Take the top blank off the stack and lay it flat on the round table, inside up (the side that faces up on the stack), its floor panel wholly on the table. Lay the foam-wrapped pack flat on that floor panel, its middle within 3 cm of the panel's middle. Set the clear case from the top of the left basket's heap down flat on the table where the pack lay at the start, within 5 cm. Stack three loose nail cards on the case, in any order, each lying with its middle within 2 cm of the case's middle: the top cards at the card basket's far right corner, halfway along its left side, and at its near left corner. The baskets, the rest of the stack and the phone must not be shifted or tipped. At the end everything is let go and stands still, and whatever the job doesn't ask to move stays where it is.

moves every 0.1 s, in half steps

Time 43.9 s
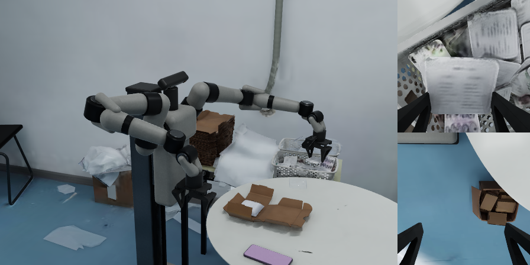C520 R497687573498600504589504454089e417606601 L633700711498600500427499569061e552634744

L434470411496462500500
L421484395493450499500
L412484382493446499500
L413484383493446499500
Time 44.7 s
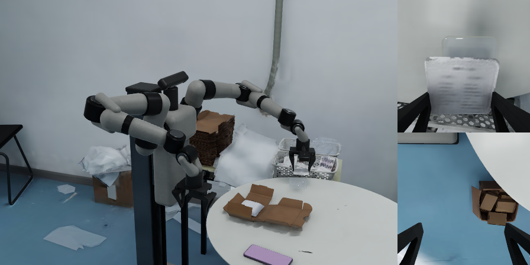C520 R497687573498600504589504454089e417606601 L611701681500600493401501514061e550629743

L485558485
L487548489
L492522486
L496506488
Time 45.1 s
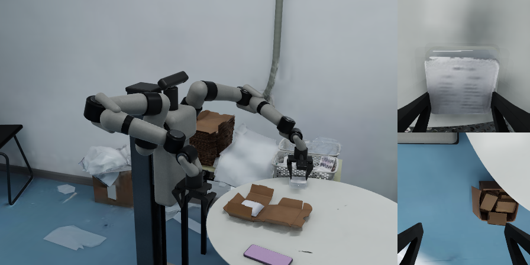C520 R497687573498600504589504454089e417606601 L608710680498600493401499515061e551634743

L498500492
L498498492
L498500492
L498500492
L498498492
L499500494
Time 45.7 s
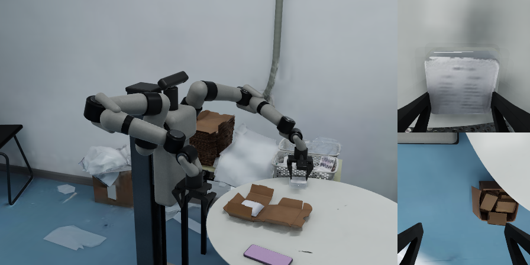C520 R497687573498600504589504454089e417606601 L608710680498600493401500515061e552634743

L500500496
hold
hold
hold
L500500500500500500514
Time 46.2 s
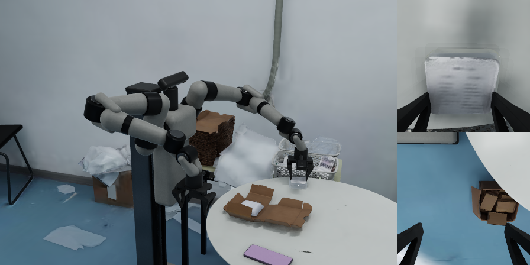C520 R497687573498600504589504454089e417606601 L608711679498600493401499516063e552634742

L500498500500500500513
L500478500500500500509
L500460500
L505436513501502497500
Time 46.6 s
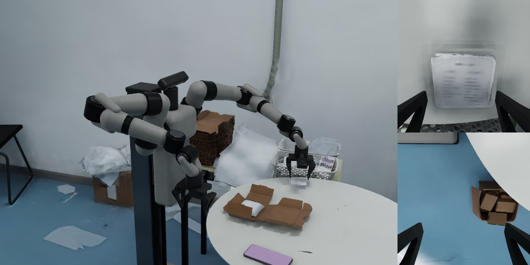C520 R497687573498600504589504454089e417606601 L609707679499600493401500516072e551632743

L510422527502504495500
L526442565503510489500
L539468593506516486500
L548488624508516482505
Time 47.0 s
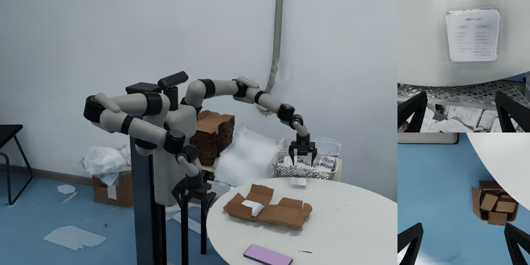C520 R496687573498600504588504454089e416606601 L615697691506600494404508526073e546625750

L553498637507516480505
L561502647506516478505
L566498653509514479500
L562510644508508482500
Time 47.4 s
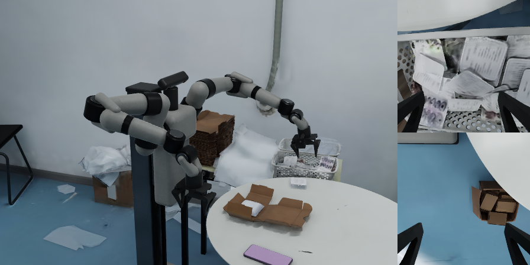C520 R496687573498600504588504454089e416606601 L626697715520598496411520541078e539623758

L552524626506506486500
L533536591503502494500
L521536564
L513518532
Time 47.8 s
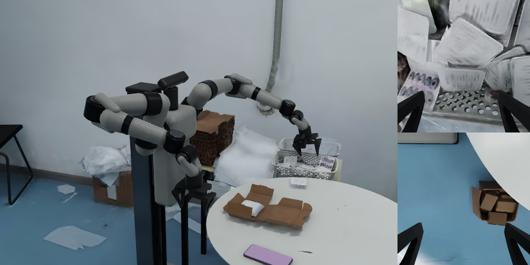C520 R496687573498600504588504454089e417606601 L631704731524597497413523543078e538624759

L509502520
L506496506
L506496506
L506496506
L506496506
L505496509
L504498507
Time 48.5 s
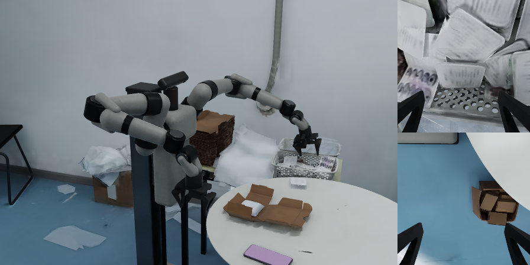C520 R496687573498600504588504454089e417606601 L632704732524597497413523543078e539625759

L502498504
hold
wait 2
L506512503
L511524508
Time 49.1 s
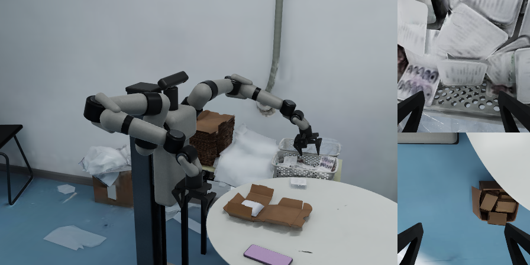C520 R496687573498600504588504454089e417606601 L633704733525597498412524542078e539626759

L514544506500502500500
L514558501
L509552495
L505540493
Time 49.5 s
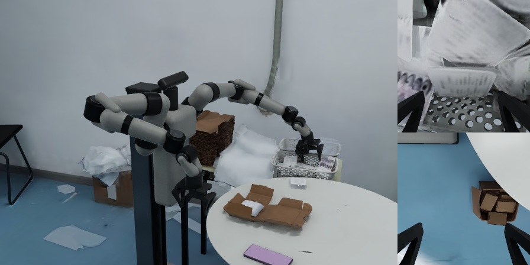C520 R496687573498600504588504454089e417606601 L636713734525597498413523543078e542631757

L503524494
L504516498
L501510497501502502473
L499506498501502502473
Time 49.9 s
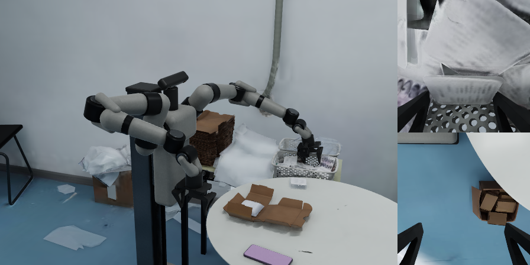C520 R496687573498600504588504454089e417606601 L637715734525597498413523543064e544632756

L496504497499502503485
L497504499498500501492
L497504499500500500491
L496504500501500502491
L496504497
L497504499
L497504499
L497504499
hold
L498482496500500500505
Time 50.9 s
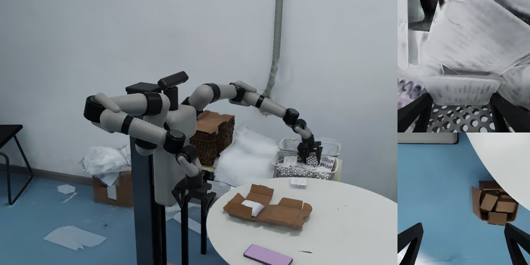C520 R496687573498600504588504454089e417606601 L637715733525597498413523544061e543632756

L498460492
L496430484
L497408477
L483420455504496500500
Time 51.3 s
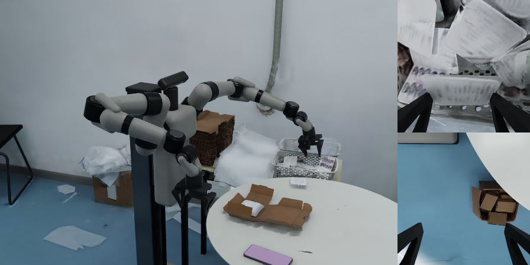C520 R496687573498600504588504454089e417606601 L636703732525597499412523542061e542627757

L469438437511492503500
L447466397517490507500
L440482371522486507500
L430494349523486508500
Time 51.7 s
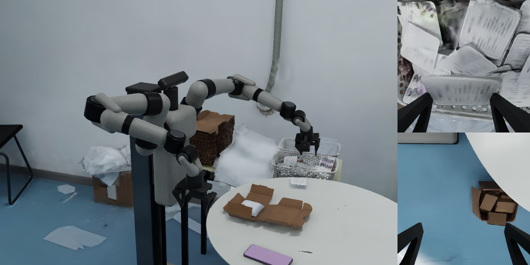C520 R497687573498600504589504454089e417606600 L626699717518597517406512532061e543625753

L432492346523486506500
L431488349523486506500e554520406
L430488347523486506500e550510381
L440498366519488506500
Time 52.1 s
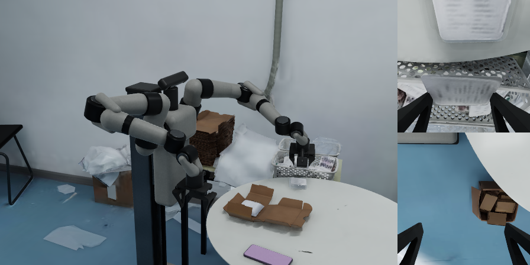C520 R497687573498600504589504454089e417606600 L612699689509593535402502521061e552628735

L458504396515488503500
L483522448511492499500
L493542474
L500546496e502510474
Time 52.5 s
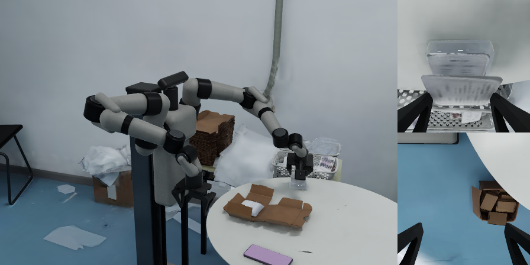C520 R496687573498600504588504453089e416606601 L607705678507591541402499518061e556630720

L504546507e502506478
L505516502
L506498494
hold
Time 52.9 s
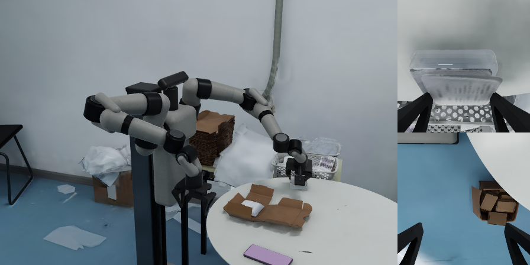C520 R496687573498600504588504454089e416606601 L607710679507591542402499517061e556631719

L504496498
L504496498
L504496498
hold
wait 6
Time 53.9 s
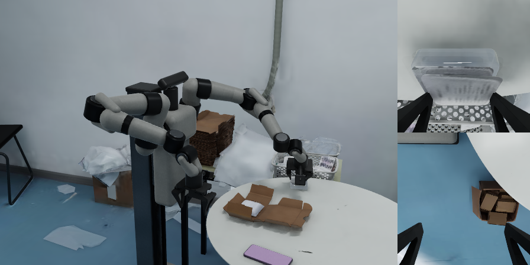C520 R496687573498600504588504454089e416606601 L608709679507591542401500517061e556630718

L500500500500498500514
L500500500500498500513
L498480501501500502509
L498460501e488456495
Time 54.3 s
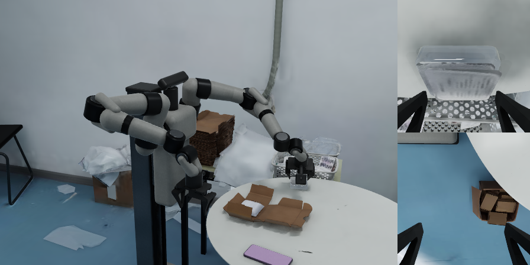C520 R496687573498600504588504454089e416606601 L608707679506591542401500516072e555629719

L499440519497502499500e479438516
L507432535494504494500
L502452576486508491500
L496482607482512492500
